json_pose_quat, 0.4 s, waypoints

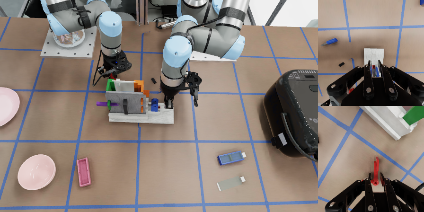R 244 -138 22, 2 -13 -99, 57 -82 12, 32. L 425 108 99, 0 0 -100, 100 -4 0, 28. Camera 826 17 823, -47 7 -88, 2 100 7
{"right": {"position": [0.244, -0.138, 0.022], "rotation": [0.066, 0.953, 0.297, -0.011], "gripper": 0.032}, "left": {"position": [0.425, 0.108, 0.099], "rotation": [0.001, -0.721, -0.693, -0.002], "gripper": 0.028}}

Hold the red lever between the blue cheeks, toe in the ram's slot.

{"right": {"position": [0.243, -0.140, 0.020], "rotation": [0.065, 0.953, 0.295, -0.011], "gripper": 0.000}, "left": {"rotation": [0.001, -0.720, -0.694, -0.002], "gripper": 0.029}}
